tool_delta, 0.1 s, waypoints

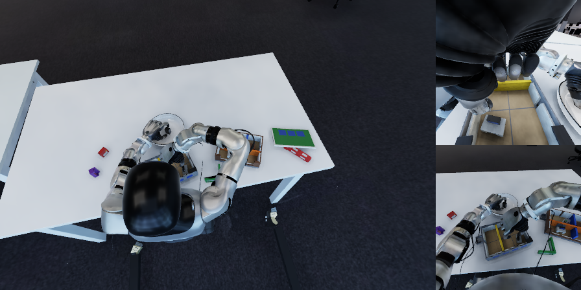R -167 744 332, 20 98 -1, 93 -19 32, 27, tips -12 -77 133, -12 -117 132, 0 -81 80, 14 -82 76, 29 -85 72. L -246 805 543, 44 80 41, 23 -54 81, 34, tips -7 69 135, -11 116 133, 0 80 79, 14 84 74, 31 84 74. Camera 831, 0 87 50, 100 0 0

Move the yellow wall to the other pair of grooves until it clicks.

R501475498511531496504t500499500i500501500m500500500 L500497502502500499504t500501500i500499500
